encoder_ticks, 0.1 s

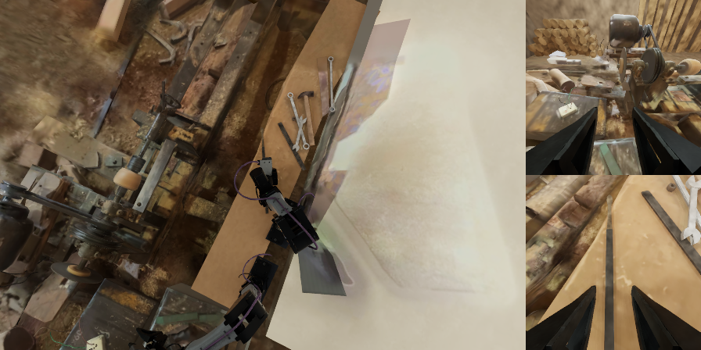R joints -33 72 11 7 20 21, 176 -327 40, 28 -59 -75, -88 -47 4, 46. L joints 64 86 68 -16 60 30, 298 428 313, 96 -1 -28, 0 -100 1, 46. Camera 80 -99 1344, 7 -15 -99, -90 -43 0
1676,2863,2172,2130,2277,2292,46,2780,3030,2821,1865,2733,2391,46

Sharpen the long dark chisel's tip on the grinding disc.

1671,2954,2153,2285,2268,2283,45,2780,3030,2821,1865,2733,2391,45
